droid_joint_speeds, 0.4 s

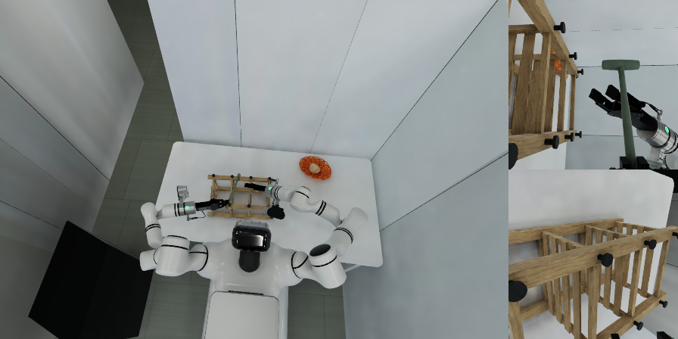R joints 41 90 -123 -108 -130 -54 75, 379 19 226, 39 61 -69, -6 76 64, 42. L joints -4 -109 70 65 72 101 -170, 279 121 257, 24 -97 -8, 2 -8 100, 11. Camera -153 -9 1412, 47 1 -88, 6 -100 2

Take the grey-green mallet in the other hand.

[-0.48, -0.21, 0.03, 0.31, 1.42, 0.81, -1.37, 0.33, -0.17, -0.08, 0.02, -0.45, -0.06, 0.11, 0.25, 1.00]
